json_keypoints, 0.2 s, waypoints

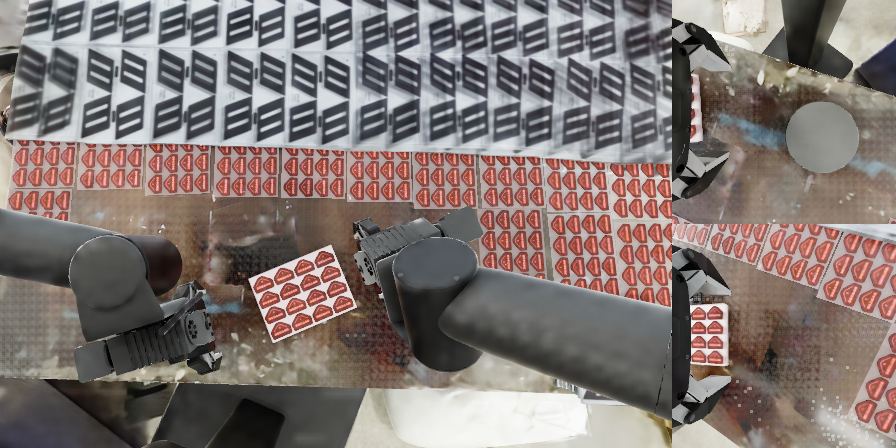R 334 -104 71, -6 6 -100, -71 -70 0, 99. L 137 118 55, 0 0 -100, 78 63 0, 99. Camera 279 -51 756, 14 4 -99, 37 -93 1
{"right": {"points": [341.0, -110.8, 190.8, 376.5, -61.9, 71.2, 291.3, -145.2, 71.2]}, "left": {"points": [137.9, 118.0, 174.9, 183.6, 155.3, 54.6, 91.2, 80.1, 55.1]}}

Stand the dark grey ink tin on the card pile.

{"right": {"points": [370.5, -151.9, 240.9, 395.7, -83.5, 126.5, 300.0, -166.3, 125.9]}, "left": {"points": [91.8, 206.6, 164.9, 146.9, 236.2, 44.5, 35.0, 177.5, 45.2]}}
